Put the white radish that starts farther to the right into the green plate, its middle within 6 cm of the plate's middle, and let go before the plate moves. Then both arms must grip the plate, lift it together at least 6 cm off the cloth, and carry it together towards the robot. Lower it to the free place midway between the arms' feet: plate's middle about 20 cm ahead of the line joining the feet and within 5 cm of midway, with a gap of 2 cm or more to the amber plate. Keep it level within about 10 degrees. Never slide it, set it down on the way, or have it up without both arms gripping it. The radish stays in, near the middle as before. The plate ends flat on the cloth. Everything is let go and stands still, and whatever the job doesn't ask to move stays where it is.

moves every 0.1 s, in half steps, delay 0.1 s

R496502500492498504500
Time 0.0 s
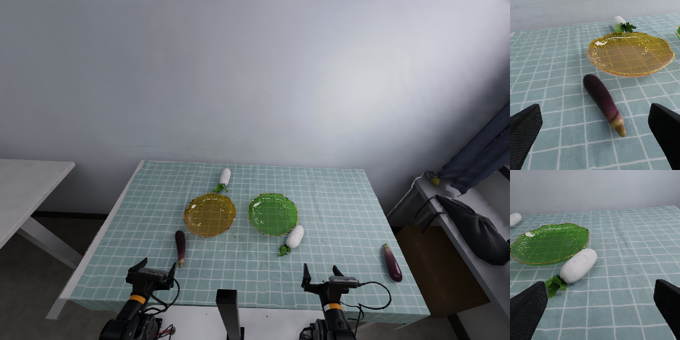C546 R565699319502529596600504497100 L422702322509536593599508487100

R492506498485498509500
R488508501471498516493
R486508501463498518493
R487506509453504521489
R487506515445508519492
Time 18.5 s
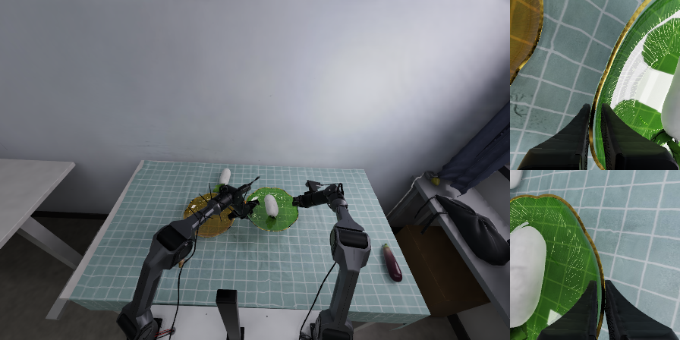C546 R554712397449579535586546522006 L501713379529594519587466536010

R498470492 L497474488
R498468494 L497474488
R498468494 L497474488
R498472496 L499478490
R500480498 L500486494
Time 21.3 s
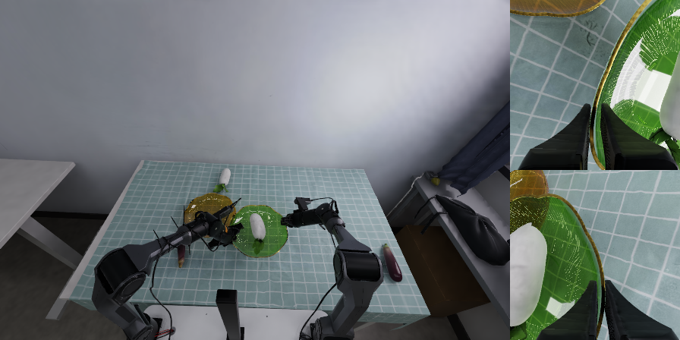C546 R536708368445578530583547530006 L485708345528594521583465543009

R463504448502496498495 L468510438502494502492
R454504437502494498495 L461512424502494502492
R465506454 L471510446
R467506452500496498495 L471512448500496502492
R463506446500496498495 L468512442
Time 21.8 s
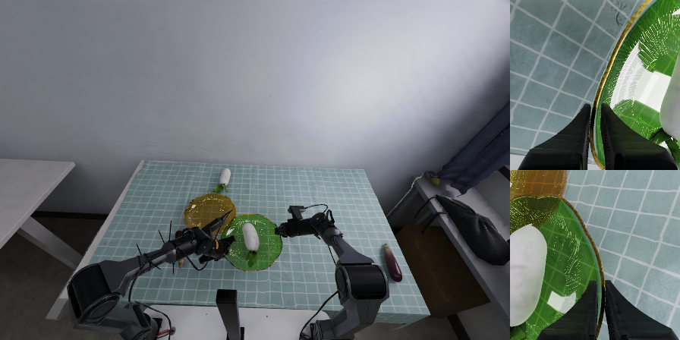C546 R529708357444578529582547533006 L479708332527593523582465546009

R456506435500494498495 L461512426500496502492
R467508452 L471512446
R469522456 L473526450500496502492
R467536452502496498495 L471538446
R461546444500494498495 L466548438502496502492
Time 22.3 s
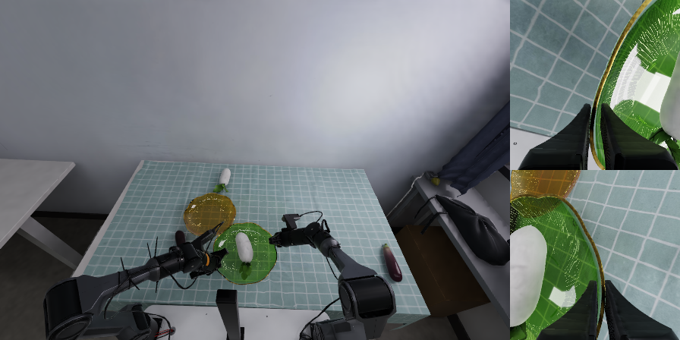C546 R522709346443578527581547536006 L472709320526593524580465549009

R471558460 L475562455
R483562479 L486568475
R492562493 L493566490502498502492
R496558494 L496560494
R500542496 L498544496
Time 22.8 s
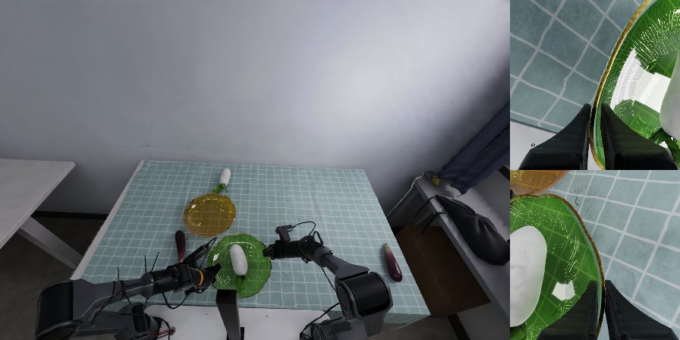C546 R518719340442577526580546539006 L468719313526593526579464550009

R500538498 L498538498
R502536498 L498536500
R502536496 L498536498
R502532496 L500532498
R502530496 L498530498
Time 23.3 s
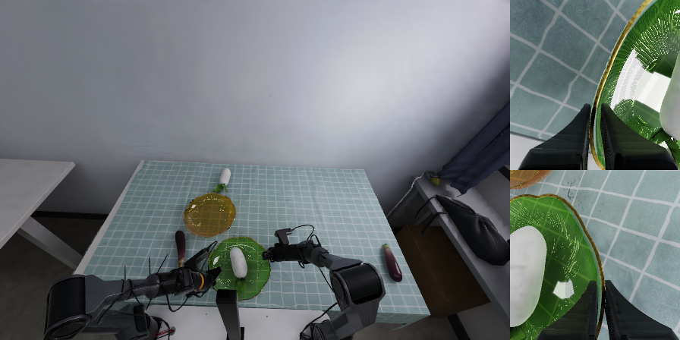C546 R517724340442577527580546539006 L468725312525593526579464550009

R502530496 L498530500
R502532496 L498530498
R502528496 L498526498
R502520496 L498520500
R504516496 L500516500
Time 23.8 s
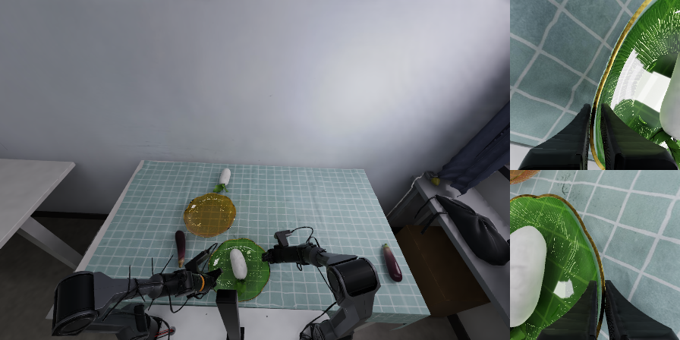C546 R517728340442577527580546539006 L468728312525593526579464550009

R504514496 L500514500
R502512496 L498512498
R502512496 L498512498
R502512496 L498512498
R502510496 L498510500
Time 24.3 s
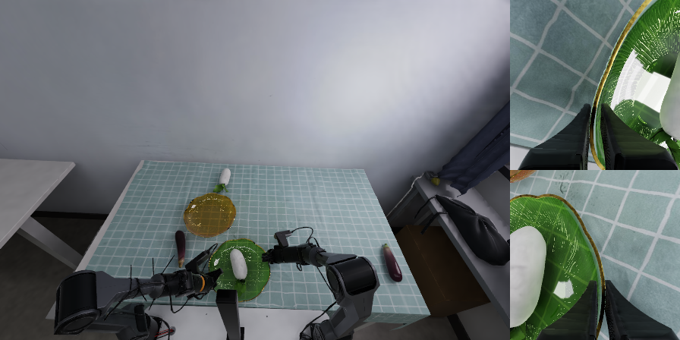C546 R518728340443578527580545539006 L468729312525593526579464551009

R502506496 L496506500
R502506496 L496506500
R502506496 L498506500
R502506496 L498504500
R502506496 L498504500
R502506496 L498504500
R502506496 L498504500
R500506496 L498504500
R502504496 L498504500
R502504498 L498504500
R500504498498500500525 L498504500500502502522
R500504496498500500525 L498504500500502502522
R502504498498500500517 L498504500500500500516
R506500502
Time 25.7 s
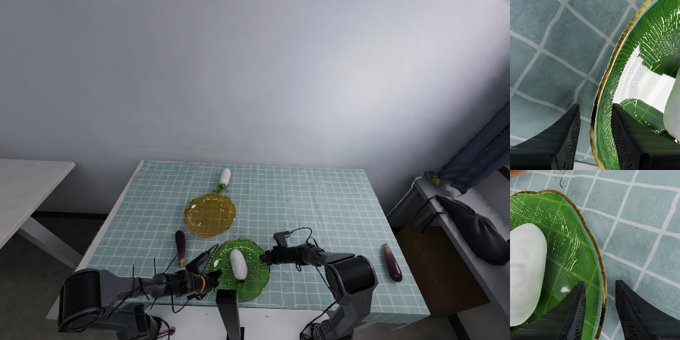C546 R517729339443578526580545539028 L468730312524594525579466551029

R506500502
R504498502
hold
R512486499 L492482496
R518470499 L490466493
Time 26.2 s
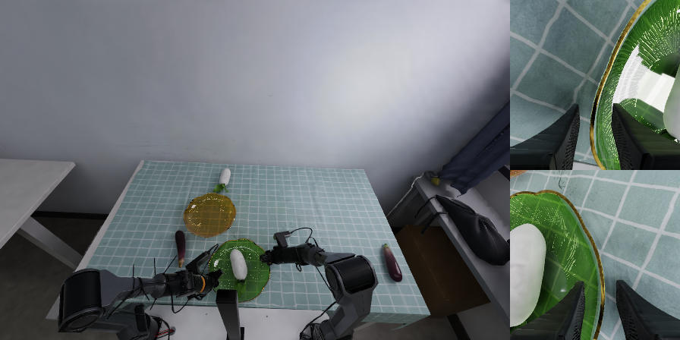C546 R517729339443578526580545539029 L468730312525593526579465550030

R526448496502500502500 L481446487
R532432496 L475434481
R530420498506500506500 L479422481
R528416498508500507500 L481416481
R520424499509500509540 L487426485500500502540
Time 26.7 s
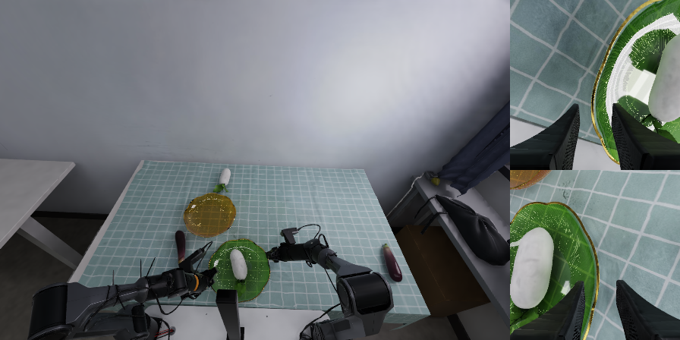C546 R524719339443577527580546539029 L465719310525593527579464550030

R514434499509500509540 L489436487500500502540
R506456500506500508526 L493460490500500502526
R500474500504500506507 L496478494500500502506
R498486500 L498488496
R498490502 L500490500
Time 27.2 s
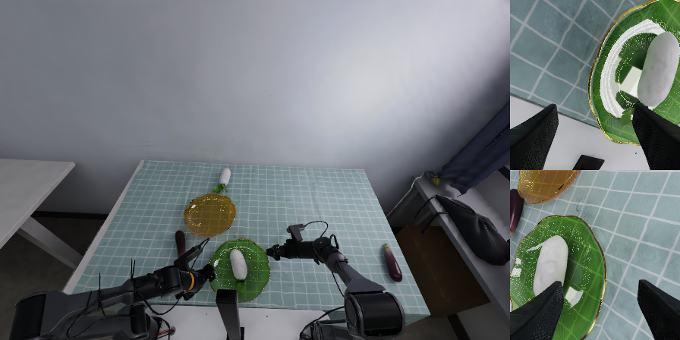C546 R526710339440574530578548539069 L463710308524593527579465550070

R498490502 L500490500
R498490502 L500490500
R498490502 L500492500
R498494502 L500496500
R498496502
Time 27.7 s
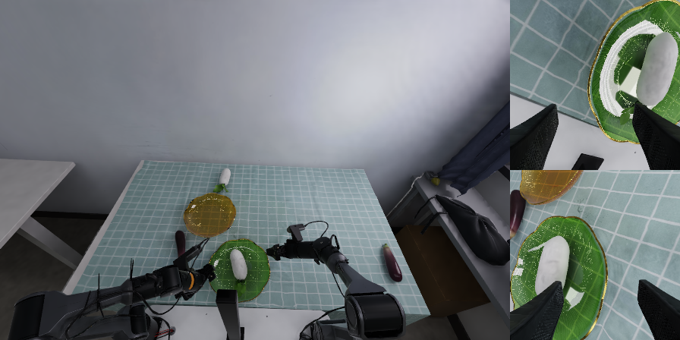C546 R526710338439573530578548540069 L463709308524593527579465550070

R498496502
hold
hold
hold
hold
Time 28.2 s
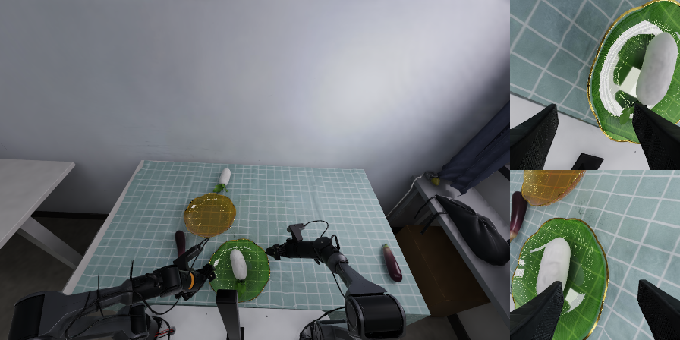C546 R526709339439573531578548540069 L463709308524593527579465550070

hold
hold
hold
hold
hold
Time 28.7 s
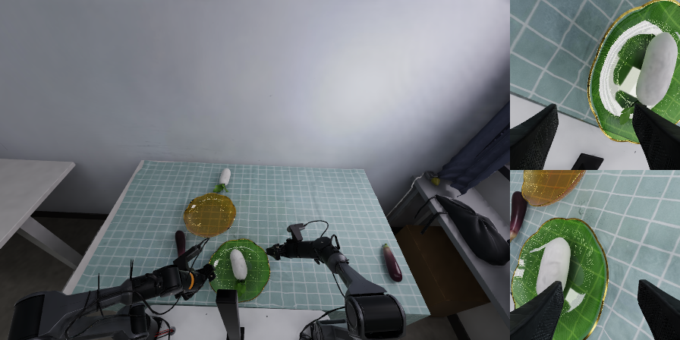C546 R526709339439573531578548540069 L463709308524593527579465550070

hold
hold
hold
hold
hold
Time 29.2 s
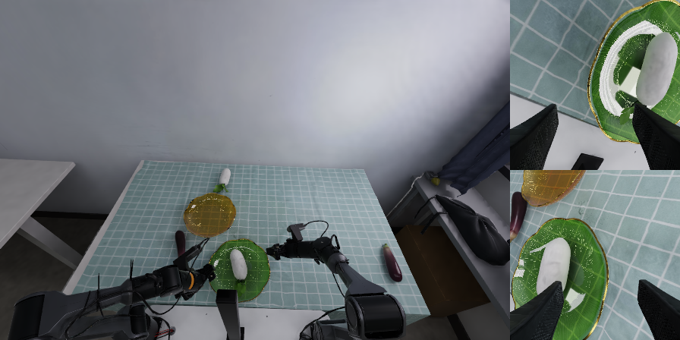C546 R526709339439573531578548540069 L463709308524593527579465550070

done
